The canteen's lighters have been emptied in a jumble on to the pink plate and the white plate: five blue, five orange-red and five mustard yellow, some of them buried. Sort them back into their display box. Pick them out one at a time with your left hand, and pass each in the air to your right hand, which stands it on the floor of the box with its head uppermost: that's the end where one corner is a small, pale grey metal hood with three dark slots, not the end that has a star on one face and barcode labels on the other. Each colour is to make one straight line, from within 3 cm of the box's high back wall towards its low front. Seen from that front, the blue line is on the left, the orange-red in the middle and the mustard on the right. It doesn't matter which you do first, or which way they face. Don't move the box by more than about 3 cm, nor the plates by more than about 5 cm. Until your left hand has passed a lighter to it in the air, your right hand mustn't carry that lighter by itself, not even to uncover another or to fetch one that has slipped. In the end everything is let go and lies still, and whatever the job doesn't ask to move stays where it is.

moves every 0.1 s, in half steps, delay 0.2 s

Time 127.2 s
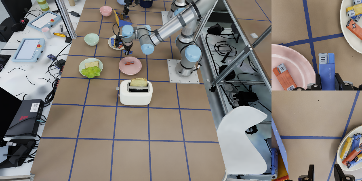C560 R483716570473588462519466408034 L495729476500594535516465592025

R507492450487504496500 L491484540512538516490
R507492450489504498500 L492484539512538516490
R506490449487506499500 L492484539512538516490
R506490449487506499500 L492484539512538519490
R506490449486506498500 L492484539512538519490
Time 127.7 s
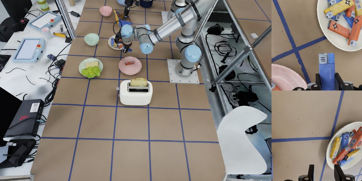C560 R484715563474586457516460410034 L494727482500591541537462585025

R509492449487504496500 L494484540512538519490
R509492449487504496500 L492484541512538519490
R509492449487504496500 L492484541512538519490
R507490450487504496500 L491484540514536521490
R507490450486504498500 L492484539512536522490
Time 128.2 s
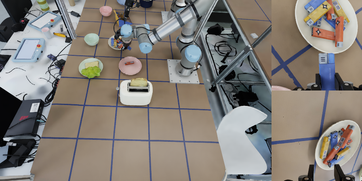C560 R485714555474583452513453412034 L493725488500588547556461573025

R507490450486504498500 L492486539512536522490
R507490450487504499500 L492486539512536522490
R507490450487504496500 L492484539512536522490
R507492450487504496500 L491484540512536522490
R509492449487504496500 L494484540512536522490
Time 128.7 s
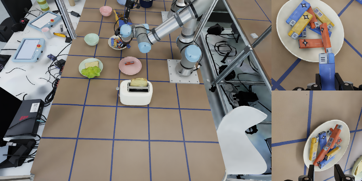C560 R486712547473580446510447416034 L491723494500584554574464556025

R507490450487504496500 L494484540513534525490
R506490449487504496500 L494484540513534525490
R507488450487504496500 L492484539513534525490
R507488450487504496500 L491484540513534525490
R507490450487504496500 L492484539513532525490
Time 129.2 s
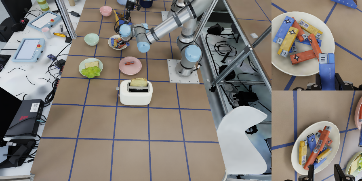C560 R487711540474577442507441419034 L491721500500581559587471539025

R505492462490504499500 L493488532509526519490
R504492463491502498500 L494488530509524519490
R504492466491502498500 L494488527508522518490
R505492467491502498500 L494488524508520518490
R505492467491502498500 L494488524508520518490
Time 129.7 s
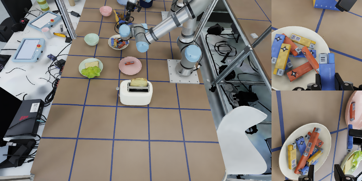C560 R488710534474574438505437422034 L490720504500577563594479525025

R504494469493502499500 L494490524507518517490
R504494471493502499500 L494490522507518517490
R503494473493502499500 L495490520506516514490
R503494476493502499500 L495490520505514512490
R503494479494502497500 L495490517505514512490
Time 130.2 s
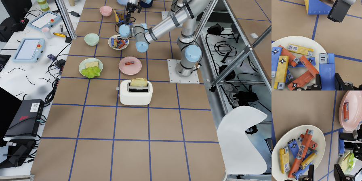C560 R488709530474572436503434425034 L489719508500575566598486515025

R503494479 L497492516503512511490
R503494481 L497492516505512510490
R503496481496500499500 L496492513505510510490
R502496483 L496492513503510508490
R502496486 L498494511503508508490
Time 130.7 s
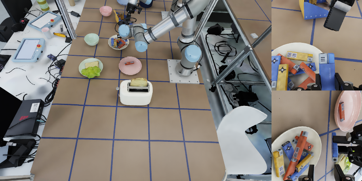C560 R489709528474571435502433426034 L489718510500574568599491510025

R501496487 L499494510502506507490
R502496489497500500500 L498494509503506506490
R502496489 L498494509503506506490
R502496489497502500500 L498496509503506506490
R502496489 L498494509503506506490
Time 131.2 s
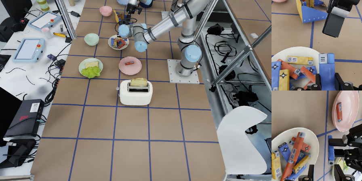C560 R489708526474570434501431427034 L488718511500572569600495505025

R501498490496502499500 L498494509503506506490
R501498490 L498494509502504504490
R502498491 L499494507502504504490
R504498490 L499494507502504504490
R504498490 L499494507502506507490
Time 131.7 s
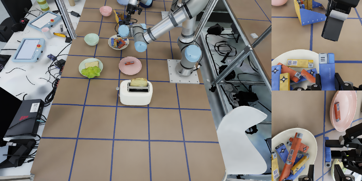C560 R489708525474569433500430428034 L488718512500571570600497503025

R502498489 L498494509502506507490
R501498490497500500500 L498494509500506506490
R501498493 L499496507
R500498494 L499496504
R501498496 L500496503
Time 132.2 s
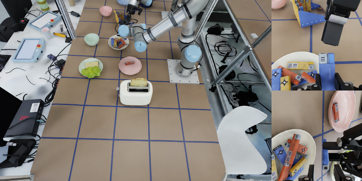C560 R489708523474569432500430429034 L488717513500571571600500500025

hold
hold
hold
hold
hold
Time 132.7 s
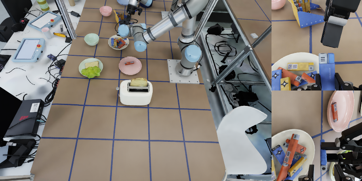C560 R489708523474568432500429429034 L488717513501571570600500499025

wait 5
R498504496499500499496
R498510487496500499500
R496516480
R497520473492500500490
R496524469494500500500
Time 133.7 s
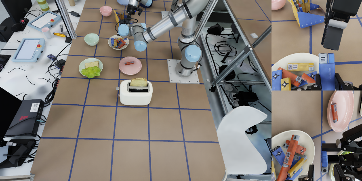C560 R489709522474568431500429430030 L488717513500571570600500499025

R497526468
R497520476497500500494
R498514482
R498508490499500501495
R498504493500502500495
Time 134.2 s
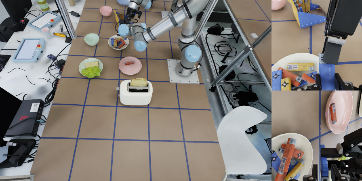C560 R489713518474566430500427432024 L488717513500571570600500499025

R498502496500502500476
R497502497500500500476
R497500497500500500480
R499500499500500500481
R499500499500500500488 L500500500501500499514
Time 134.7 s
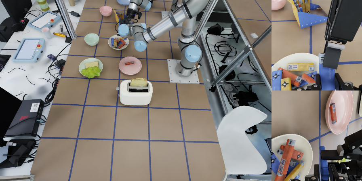C560 R489713517474566430499427432012 L488717513500571570600500500025

R500500500500500500488 L501500501501500499513
R500500500500500500488 L501500501501500499513
L500500503500500500513
L499500501500500500512
hold
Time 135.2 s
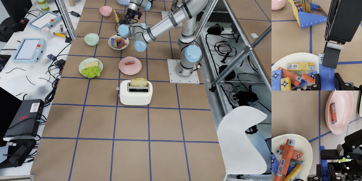C560 R489713517474566430499427432012 L488717513501571571600500500038

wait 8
R499498510 L502500491
R500498521 L502500483
R499498531501500501490 L503500473500496497500
R499498540506498503490 L502500464497494494500
R498500544507498504490 L505500462494488489500
R495500547512496505490 L508502459491482483500
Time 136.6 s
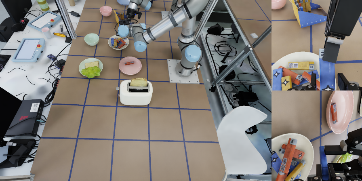C560 R489713520474567430500428431012 L488717511500571570600499501038

R494500548514496505490 L511504458486478479500
R493500550516496506490 L513504458486474477500
R493498550517496505490 L516506458485472475500
R493498550517496505490 L518506459485470475500
R493498550517496505490 L518506459485470475500
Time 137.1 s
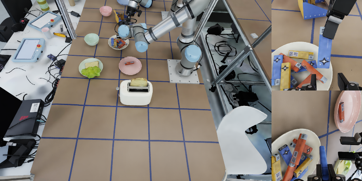C560 R488713527474570434503432427012 L489717505500575566599490511038

R491498551517496505490 L519506458485470475500
R491498551517496505490 L519506458483470477500
R491498551517494505490 L519506458483470477500
R491498551517494505490 L519506458485468478500
R490498550517494505490 L519506461485468478500
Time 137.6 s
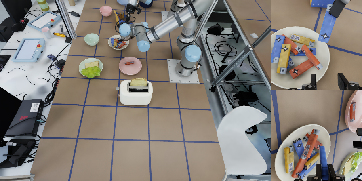C560 R487713535474576440507440421012 L491718498500581559593479529038

R490498550516494506490 L519506461485468478500
R490498550516494506490 L519506461485468478500
R490498550517494505490 L518506459483468480500
R490498550517494505490 L519506458483466480500
R490496550517494505490 L519506458485466481500
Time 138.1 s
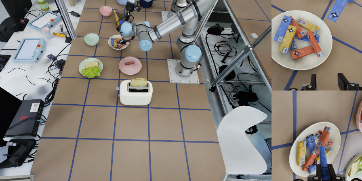C560 R486713542473580446511447416012 L493719492500585552585472546038

R490496550517494505490 L519506458485466481500
R490496550516494503490 L519506458484466482500
R490496550516494503490 L518506459484466482500
R490496550516494503490 L518508459484466482500
R490496550516494503490 L518508459485464484500
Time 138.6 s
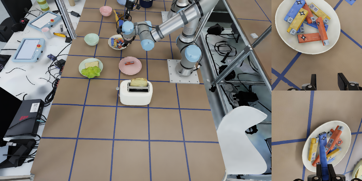C560 R485713549473583452514454412012 L496720487500589545574469560038

R490496550517494505490 L518506459485464484500
R490496550519494503490 L518506459484464485500
R491496551519494503490 L518506459484464485500
R491496551517494502490 L518506459484464485500
R491498551517494502490 L519506458485464487500
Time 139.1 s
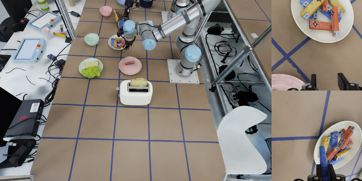C560 R484713556474587458518462409012 L498721481500593538559469575038

R490498550517494502490 L519506458484464488500
R490498550517494502490 L519506458484464488500
R490496550517494502490 L518506459484464488500
R490496550516492503490 L518506459484464488500
R490496550516492503490 L518506459484462491500
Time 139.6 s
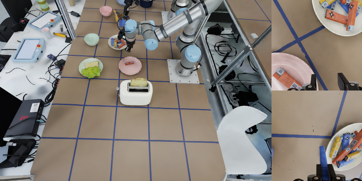C560 R483713564474590466521471407012 L501722474500596529540473588038

R490496550517492502490 L518506459484462491500
R490496550517492502490 L518506459484462491500
R491496551517494502490 L518506459484462491500
R491496551517494502490 L519506458485462492500
R491496551517494502490 L519506458484462494500
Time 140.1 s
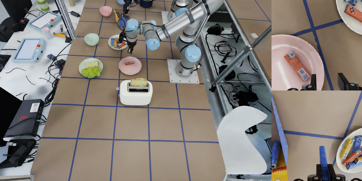C560 R482712572474593473526479406012 L503723468500598521521480596038

R490496550517494502490 L519506461484464494500
R492496539513494501490 L515506468488472495500
R492496536513494501490 L514504472488474495500
R493496534511494499490 L513504474490474496500
R493496532510496501490 L511504475490476496500
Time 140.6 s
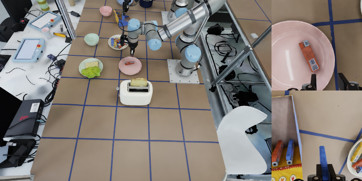C560 R481712578475594479528486405012 L505723463500599514505486599038

R493496532510496501490 L511504475490476499500
R493498529510496501490 L511504475490478499500
R493498529510496501490 L511504475491478498500
R493498526508496500490 L512504478491480498500
R494498524508496500490 L510504480493482499500
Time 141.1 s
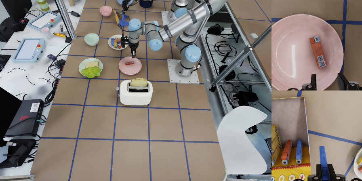C560 R480712582475595483531491405012 L506724459500600509492491599038

R496498523507498501490 L510502482493484499500
R495498520507498501490 L509502484493486499500
R495498520506498500490 L508502485494486500500
R495498517 L506502487496488499500
R497496516506498500490 L507502490496488499500
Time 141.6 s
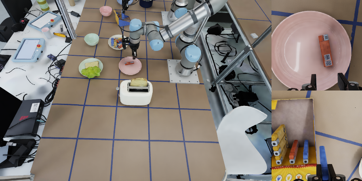C560 R480712586475596486532495405012 L508724457500600505484495599038

R496496513 L507502490496490499500
R495496512 L505502491497492500500
R495498512 L505502491497492500500
R496498510504498501490 L505502491497492500500
R496498510 L505502491497492500500
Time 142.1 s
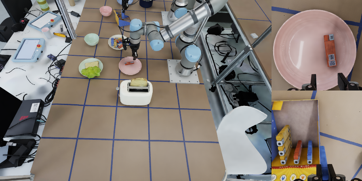C560 R479712588476596488533497406012 L508724455500600503479497598038

R496498510 L507502493497494500500
R496498510 L505502494497494500500
R496498510503498500490 L505502494497494500500
R496498510 L505502494497494500500
R496496510 L505502494497494500500
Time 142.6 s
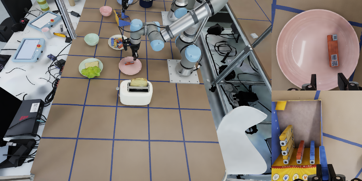C560 R479712589476596489534498406012 L509725454500600501475499597038

R496496510503498500490 L505502494499492499500
R496498510 L507502493499492499500
R498498509 L505502494499494499500
R497498506 L505502494
R496498504 L504502496
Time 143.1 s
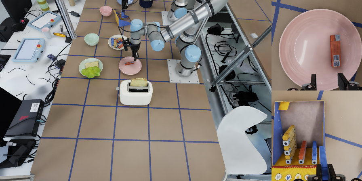C560 R479712590476597490535499406012 L509725453500600500472500596038

R497498503 L504500498
R497498503
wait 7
R500510500 L494508503
R499518504503500500490 L489516506497500500500
R499530507 L482524511
R498540509 L477530514
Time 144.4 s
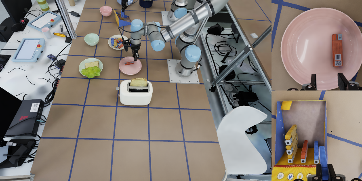C560 R478712591476597491535500406012 L509726453500600500471500596038

R499544510 L474534514
R498546511 L470534516496500499500
R498548511 L470536516
R499548510 L470536516
R499550507 L470536516
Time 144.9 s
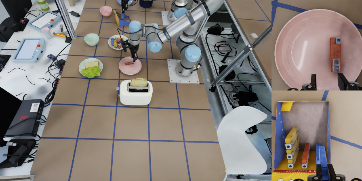C560 R478718593476597492535501406012 L506731455501600498471502596038

R499550504 L471536517496500499500
R500550503 L471536517
R500550500 L471538517
R499550499 L472538516
R497550497 L474540514496500499500
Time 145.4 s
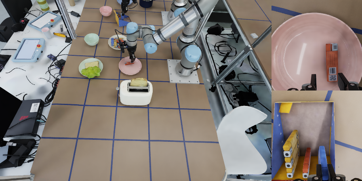C560 R478725593476597492535501406012 L502736457502600496471504595038

R496546496 L475540513
R496542496 L479542511
R496536496 L483540507
R497532497 L488536505
R498526496 L492530503
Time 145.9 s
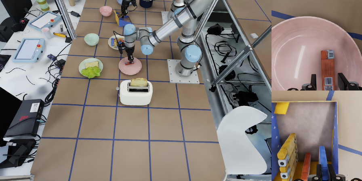C560 R477731593476597492535501406012 L499742459502600495470505595038

R500524497 L494526500
R500516497 L497522500
R501512499 L500522500
R501508499500500500514 L500516500
R503506497500500500506 L500512500
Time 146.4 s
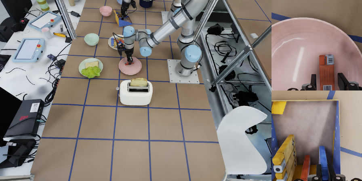C560 R476734593476597492535501406012 L498746459502600495470506595038

R503504497500500500506 L500508500500500500462
R503504497500500500506 L500504500500500500462
R503498497 L500502500500500500462
R501490499
R501482499 L499492501500500500474
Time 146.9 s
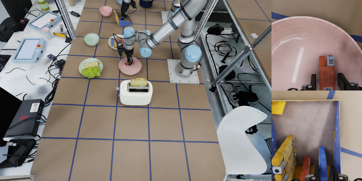C560 R477734593476597492535501406018 L498747459502600495470506595026

R501472499 L499484501500500500475
R500462500 L499474501500500500475
R499456499 L499462501500500500475
R499454499 L496454504501502501490
R500454497 L495452509501504501490
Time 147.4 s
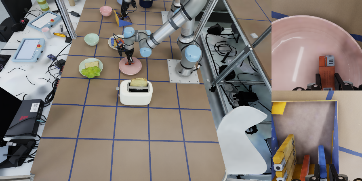C560 R477731593476597492535501406018 L499745459503600495470506595025

R501456490497500500515 L494452519507514501490
R502458483494502500515 L493456526510522501490
R503464473492504500515 L492460533513530501490
R504468466489506501515 L491462537516534501490
R505472462486506501500 L489466542517536502490
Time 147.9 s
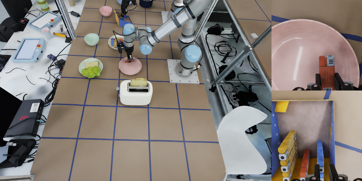C560 R477725592476597491534500406031 L498740461502600497476503597025

R506476460483506501500 L490468544517538502490
R506478457483508501500 L490470544519538503490
R506482457483508501500 L488472546519538503490
R508484456484508499500 L488474546519538503490
R508486456484508499500 L490476547517538505490
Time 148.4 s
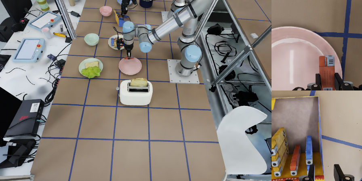C560 R478722586475596484531492405033 L497736467502600506495494600025

R508486456483508501500 L488478549519538506490
R508486456483508501500 L488478549519538506490
R509486454482508500500 L488478549517538508490
R509486454482506500500 L488478549517538508490
R509486454483506498500 L488478549519538509490
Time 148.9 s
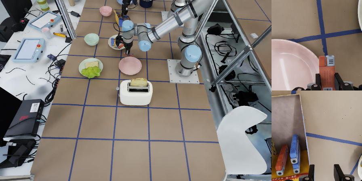C560 R479720580474594477527484405033 L496733474502599515515485598025

R508486456483506498500 L488478549519538509490
R508486456484508499500 L488480549518538510490
R508486456484508499500 L490480550518538510490
R508486456483508498500 L490480550518538510490
R509486454483508498500 L490480550519538512490
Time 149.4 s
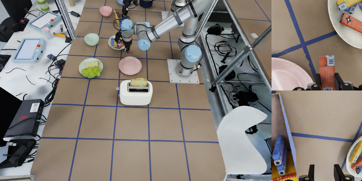C560 R480719572474592470523475406033 L494730482501597525536477590025

R509486454483506498500 L490480550519538512490
R509486454483506498500 L490480547518536513490
R508486456483506498500 L490482547518536513490
R508486456483506498500 L490482547518536513490
R508486456483508498500 L490482550519536515490
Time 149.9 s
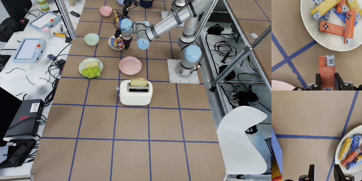C560 R482717566474589463519467408033 L493728489501594533554471579025

R508486456483508498500 L490480550518536516490
R509488454483508498500 L490480550518536516490
R509488454483506498500 L490480550518536516490
R509488454483506498500 L488480549518534516490
R509488454481506497500 L490480547518534519490
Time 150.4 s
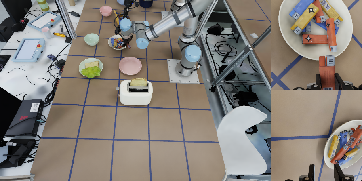C560 R483715559473586456515459410033 L492726496501591542570470565025

R508488456483506495500 L490480547518534519490
R508488456483506495500 L491480549518534519490
R508490456483506495500 L488480549517534520490
R508490456483506495500 L488480549517534520490
R509490454483506495500 L488480549518532522490
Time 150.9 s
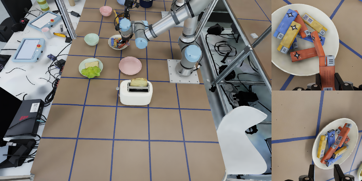C560 R484713553473582450512451413033 L490724503501587549582471550025

R509488454483506495500 L488480549518532522490
R510488456483506495500 L488480549518532522490
R509488457483506495500 L490482547518532522490
R507492466487504496500 L492484539514524518490
R507492468487504496500 L492486536514522518490
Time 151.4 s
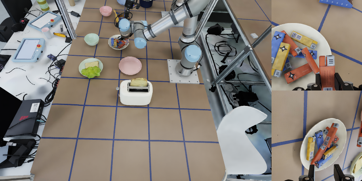C560 R485712546474578443507443418033 L489721510501582557592477531025

R506492470489504498500 L492486533512520516490
R506492473489502498500 L493486532511518515490
R506492473490502496500 L492486530511518515490
R506494473490502496500 L493486529511518515490
R504494474491502498500 L493486529511518515490
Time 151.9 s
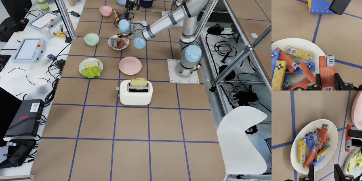C560 R486711542474575440505438421033 L488720515501579562596483521025

R504494477491502498500 L494488524509516514490
R503494479491502498500 L494488524508514512490
R505494480491502498500 L494488522508512512490
R505496483493502499500 L495490520506512511490
R505496483494502497500 L494490519506510511490
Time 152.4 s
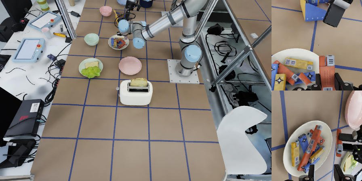C560 R486710539474573436503435424033 L488719519500576566599489512025

R503496484 L495490517505510510490
R502496486496502499500 L495490514506508508490
R502496489 L496492513505506507490
R501496490496502499500 L495492512505506507490
R501496490 L496492510503506506490
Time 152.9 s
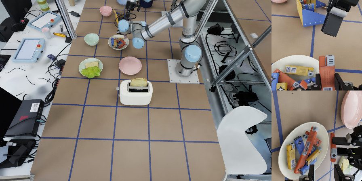C560 R487709537474571435502433426033 L487718521500574567599493507025

R502498491 L496494510503506506490
R502498491496500499500 L496492510503506506490
R502498491 L496494510503506506490
R502498491 L496492510503504506490
R502498491496500499500 L496492510503504506490
